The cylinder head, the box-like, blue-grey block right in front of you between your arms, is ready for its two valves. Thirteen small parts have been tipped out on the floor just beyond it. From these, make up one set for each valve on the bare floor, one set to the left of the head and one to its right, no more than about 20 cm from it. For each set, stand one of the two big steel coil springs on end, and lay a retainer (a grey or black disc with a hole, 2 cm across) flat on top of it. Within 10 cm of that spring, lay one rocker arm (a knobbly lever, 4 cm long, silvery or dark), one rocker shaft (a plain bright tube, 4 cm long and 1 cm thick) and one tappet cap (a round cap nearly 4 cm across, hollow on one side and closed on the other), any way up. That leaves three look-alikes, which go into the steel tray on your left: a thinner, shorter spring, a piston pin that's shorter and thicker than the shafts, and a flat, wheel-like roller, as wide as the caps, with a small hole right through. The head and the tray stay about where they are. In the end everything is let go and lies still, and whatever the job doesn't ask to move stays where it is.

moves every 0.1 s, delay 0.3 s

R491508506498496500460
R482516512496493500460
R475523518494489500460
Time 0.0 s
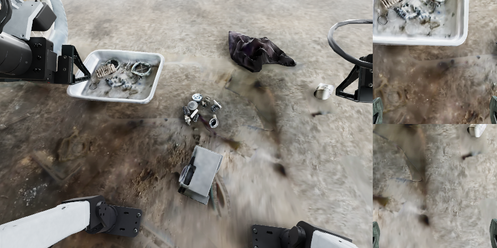C563 R577570296507592538599497489098 L426575311504589545600499492098

R474526522493488500473
R474526522492488499485
R473522524494488498500
R472519527496487498500
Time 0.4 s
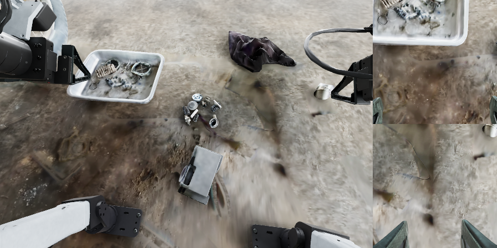C563 R570575300503594534600498499041 L426575311504589545600499492098

R474515526497487497500
R475517525496487497500
R474517526497487497500
R473516528497486497500
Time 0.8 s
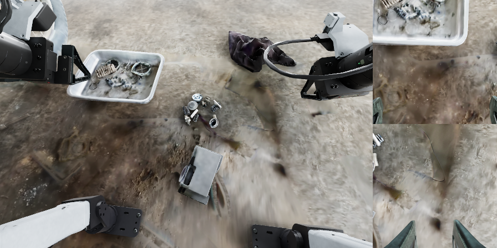C563 R560583307498597526599498514033 L426575311504589545600499492098

R482508521499490497500
R481509520499490497500
R478511521498488496500
R473516523496486496500
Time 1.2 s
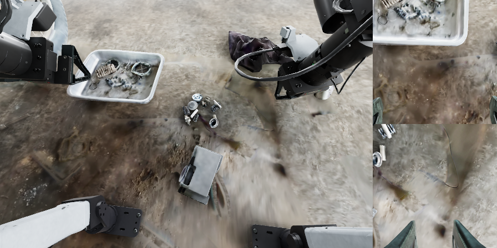C563 R551592313497599516596499528033 L426575311504589545600499492098

R472521524495485496500
R472521524495485495500
R472519524496485495500
R471519525497485495500
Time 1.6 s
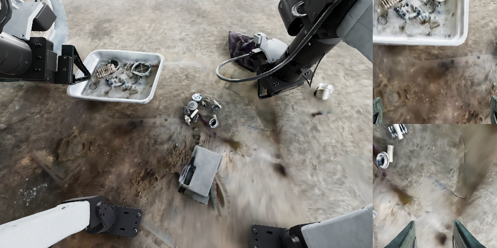C563 R544598318498600509592498540033 L426575311504589545600499492098

R472520525497486495500
R471521525497487496500
R480514518499491497500
R481514519502495498500
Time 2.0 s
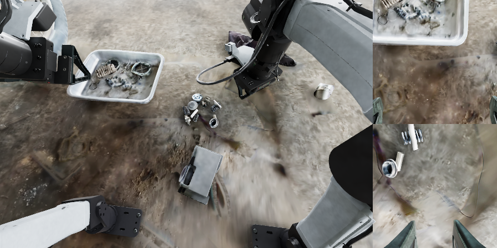C563 R534607325501600502584498553033 L426575311504589545600499492098

R478514523504497499500
R474517527504499500500
R480514521503500500500
R484515517503501500500
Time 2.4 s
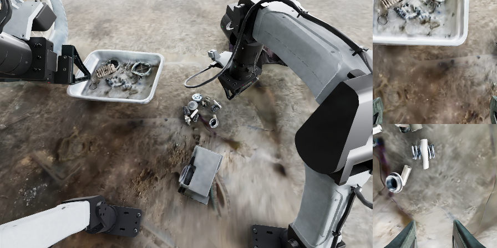C563 R527614330504600498579498561033 L426575311504589545600499492098

R487513516504501501500
R487511515504501501500
R491513508501500500500
R494513505500500499500
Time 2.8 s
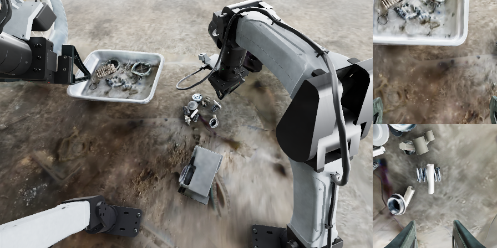C563 R521620334504600499578497562033 L426575311504589545600499492098

R495513503
R496514501499501499500
R497515498
R498512499
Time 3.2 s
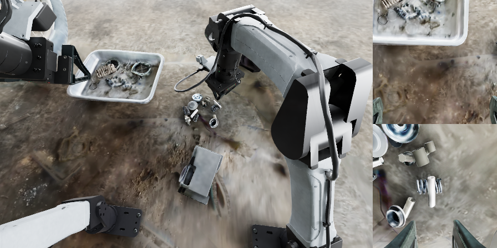C563 R520623336504600500578497562033 L426575311504589545600499492098

R498514499
R497514501
R497513500
R497512501
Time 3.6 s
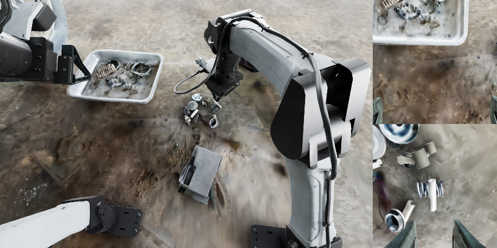C563 R520625336504600499579497562033 L426575311504589545600499492098

R497511500
R497509500
R497508500
R497508501
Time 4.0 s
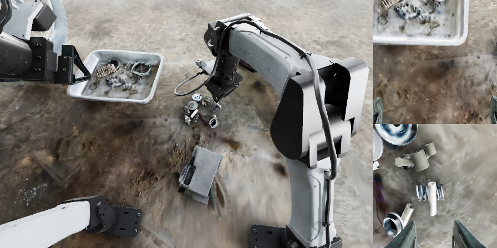C563 R519627336504600499579497562033 L426575311504589545600499492098

R497508501
R498507500
R500504500
hold
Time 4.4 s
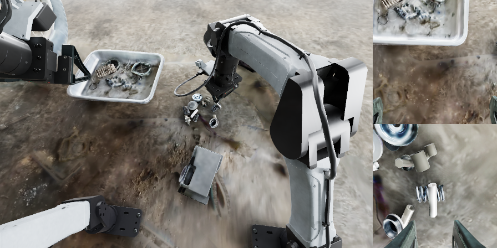C563 R519628336504600499579497562033 L426575311504589545600499492098

hold
hold
hold
R499506501
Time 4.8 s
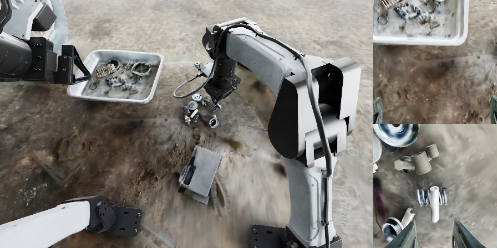C563 R519629336505600498579497561033 L426575311504589545600499492098

R499511501
R499513500
R499512499
R500510499
R499509499
R499509499
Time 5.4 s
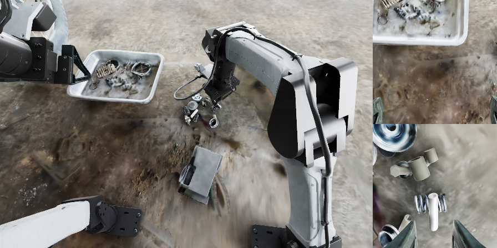C563 R519632336505600499579497561033 L426575311504589545600499492098

R500508499
R500507499
R500507499
R500505499
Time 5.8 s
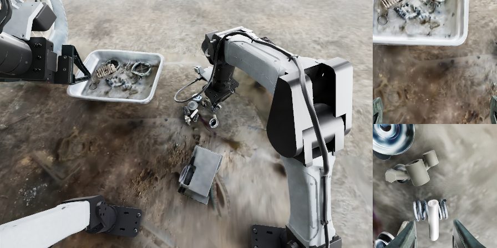C563 R519635337505600499579497561033 L426575311504589545600499492098

R500504499
R499502499
hold
hold
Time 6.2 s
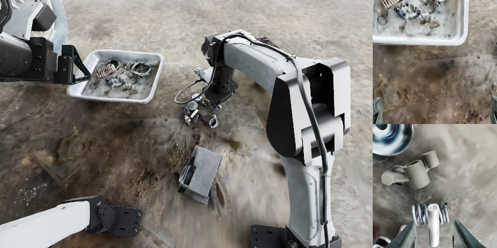C563 R519636336505600499579497561033 L426575311504589545600499492098

hold
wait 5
R500500500500501500473
R500500500500501500473
R500500500500501500489
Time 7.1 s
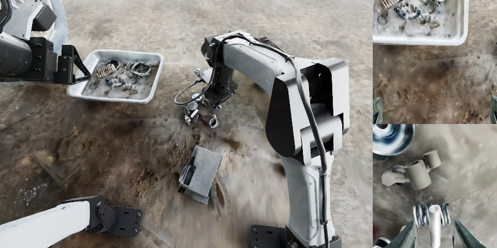C563 R518637336505600498579497561033 L426575311504589545600499492098

hold
hold
hold
R499475503503500502500
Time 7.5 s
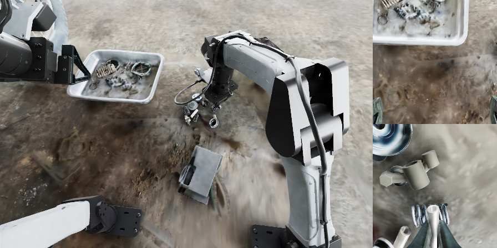C563 R519637336505600499579496561009 L426575311504589545600499492098

R498451506506500503500
R497447507505500503500
R496448512506500503500
R497464509505500502500
R498481506503500502500
R500493501
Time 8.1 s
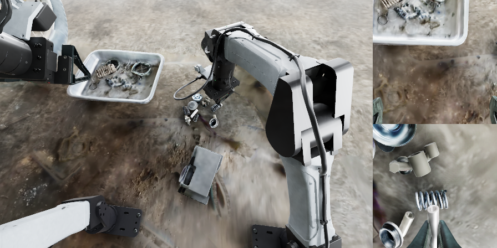C563 R519630336506600497579497561009 L426575311504589545600499492098

R500495501
R501497499500500501500
R501498498
R500496500
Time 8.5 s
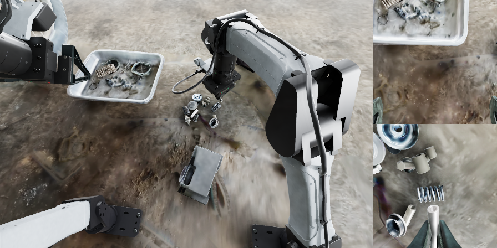C563 R518626337506600498579497561009 L426575311504589545600499492098

R500495500
R500493501
R500493501
R500493501
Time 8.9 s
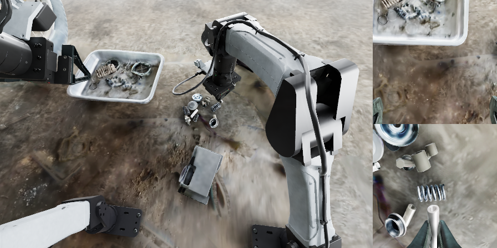C563 R519627336506600497579497561009 L426575311504589545600499492098

R500493501
R500494501
R500494501
R500493501
R500493501
R500494501
R500494501
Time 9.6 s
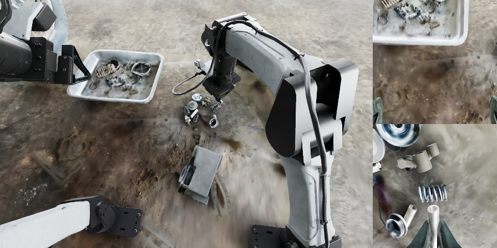C563 R518627336505600497579498561009 L426575311504589545600499492098

R500494501
R500496501
R500498501
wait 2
R507492491502497500500
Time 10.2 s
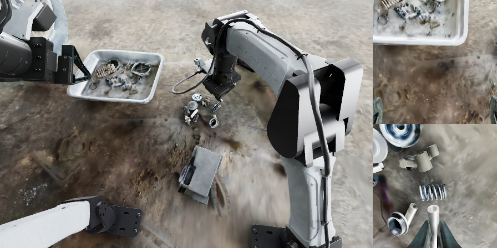C563 R518626336505600498580497561009 L426575311504589545600499492098

R515485481505494501500
R521488470504492500500
R525495467502491499500
R526506464499490498500
R520512474497493497500
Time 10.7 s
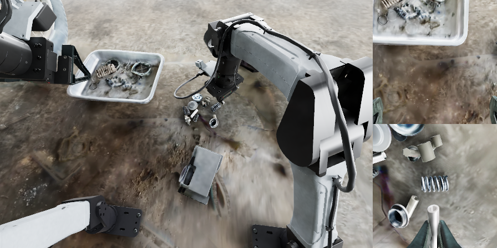C563 R520624332504600501577496563009 L426575311504589545600499492098

R519513474497492497500
R520512472499491498500
R525512464498490497500
R520508475499493498500
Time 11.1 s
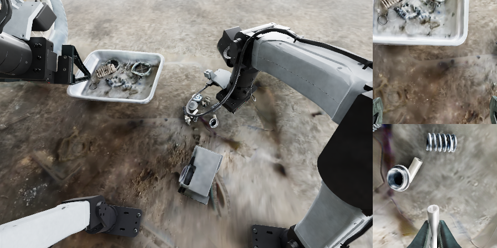C563 R527623321503600503572495570009 L426575311504589545600499492098

R519509476499492497500
R521512472499491497500
R526513463498490496500
R520510475498493497500
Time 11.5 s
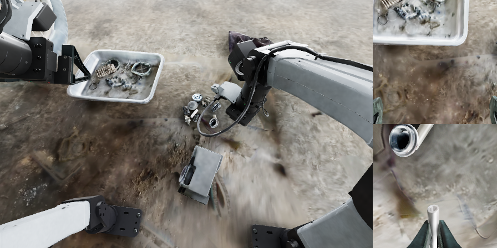C563 R532624312504600504566495575009 L426575311504589545600499492098

R519511476498492497500
R521516473498491497500
R524518466497491496500
R518513477498493496500
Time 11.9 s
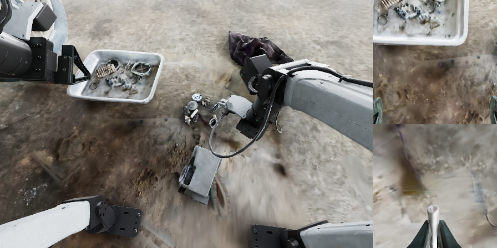C563 R538626302504600504559495580009 L426575311504589545600499492098

R513517484498493497500
R511522489498494497500
R512524487497495497500
R510519489497497497500
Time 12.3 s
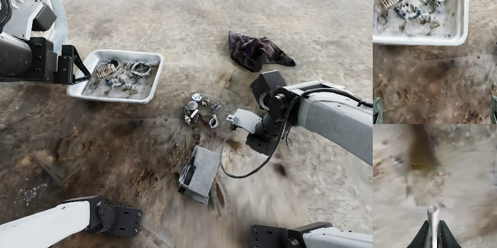C563 R543630294504600504553494585009 L426575311504589545600499492098

R508517492497498497500
R507515494496499497500
R507515494495500497500
R507517493494500496500
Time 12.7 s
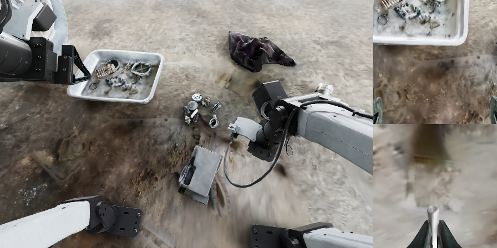C563 R545635291504600504548494587009 L426575311504589545600499492098

R507520492494500496500
R507521491493500496500
R506519491493500496500
R506516493494501497500
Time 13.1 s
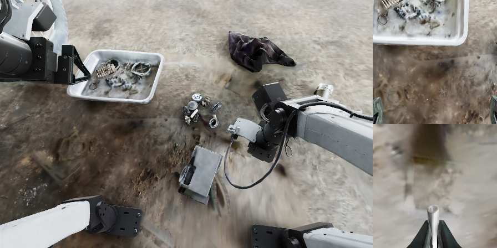C563 R545636291505600505548494588009 L426575311504589545600499492098

R506514493494501497500
R506513493495501497500
R506512493495501497500
R506512493495501497500
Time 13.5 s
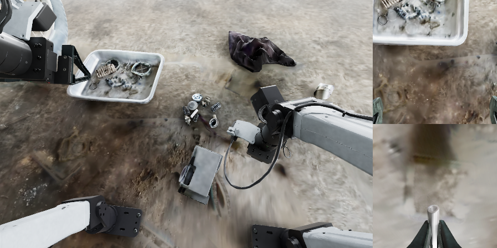C563 R545639291505600503547495588009 L426575311504589545600499492098

R506512493495501497500
R505510495496500497520
R503505497498500498520
R502502500499500499512
hold
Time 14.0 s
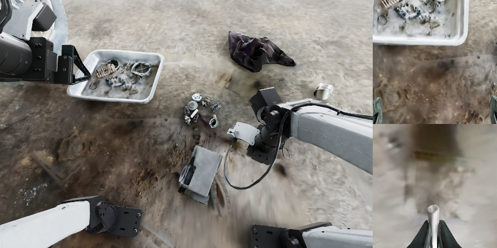C563 R546641289507600500547497588012 L426575311504589545600499492098

hold
hold
hold
hold
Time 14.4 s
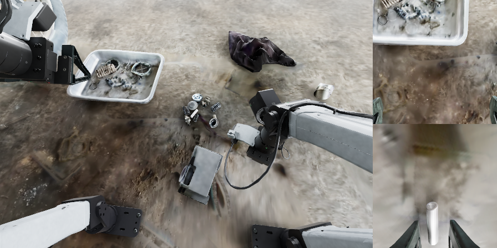C563 R547642289508600498548498588027 L426575311504589545600499492098

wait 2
R498477507504500501500
R496455513508500502500
R488449520507493502531
R481452526506487502531
R475468526503480501514
R469480525501476501500
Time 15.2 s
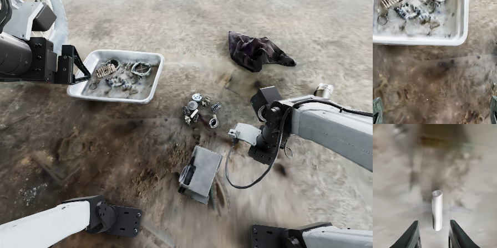C563 R547636289508600497547498588035 L426575311504589545600499492098

R467488527501475501500
R466491527501474502500
R465491528502474502500
R464492527501473502500
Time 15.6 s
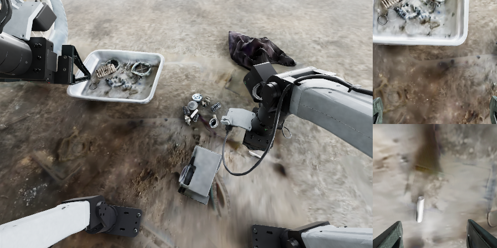C563 R540626297507600502531496595057 L426575311504589545600499492098

R463492527501473502500
R463493526501473502500
R463494526501473503500
R463495525500473503500
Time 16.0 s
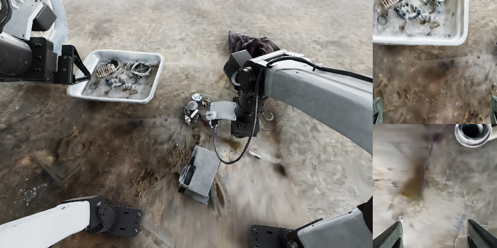C563 R530625307507600504506495600057 L426575311504589545600499492098

R472495516500480503500
R475499513501483503500
R477501512502485503500
R478502512502487503500
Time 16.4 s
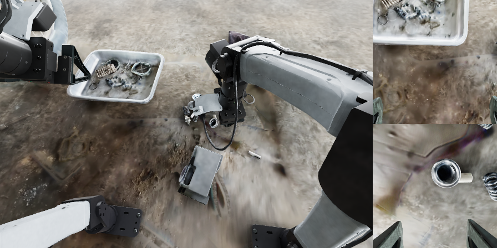C563 R521625316505600506481495598057 L426575311504589545600499492098

R484506504499490502500
R487507501499494502500
R489507499499496502500
R490506498499497503500
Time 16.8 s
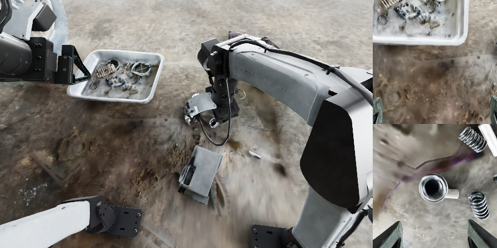C563 R517627319504600506468495595057 L426575311504589545600499492098

R491507496498497502500
R492507494497497502500
R492509494497497501500
R492510494498498502500
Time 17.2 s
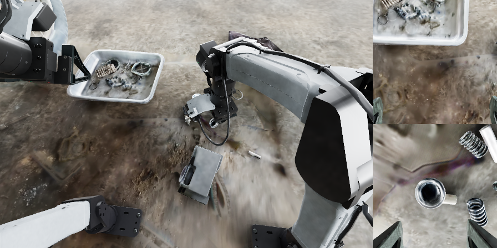C563 R516629320504600506465495594057 L426575311504589545600499492098

R492510494498498502500
R493510493497498501500
R493507493497498501500
R493506494498498502500
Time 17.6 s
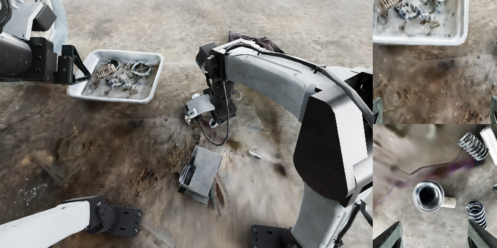C563 R516630320504600506464495593057 L426575311504589545600499492098

R492505494
R493504494
R493503494
R493502494
